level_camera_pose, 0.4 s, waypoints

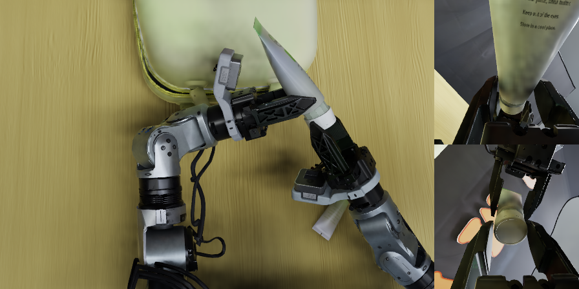R 251 586 178, -61 -30 73, -49 -58 -65, 37. L 227 571 205, 85 -49 18, -31 -76 -57, 41. Camera 841, 18 96 23, 98 -19 0
R563647295439470573451442435037 L557643301585451518469424443041

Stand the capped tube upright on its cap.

R561646296438469572467427440000 L557643301586452518469423444000
